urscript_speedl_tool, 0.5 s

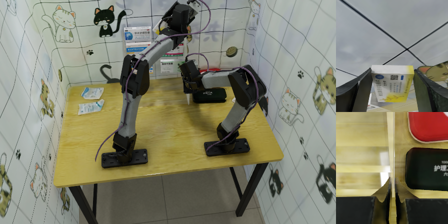R 107 983 1033, -7 65 76, 99 -1 11, 4. L 23 685 1205, -5 6 100, 76 65 0, 61. Camera 1069, 0 74 67, 100 0 0

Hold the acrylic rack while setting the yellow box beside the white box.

speedl(in_tool([0.000, 0.000, 0.000, 0.00, 0.00, 0.00]), a=5) # right
rq_move(255) # right
speedl(in_tool([-0.019, 0.012, -0.001, 0.01, -0.01, 0.00]), a=5) # left
rq_move(96) # left
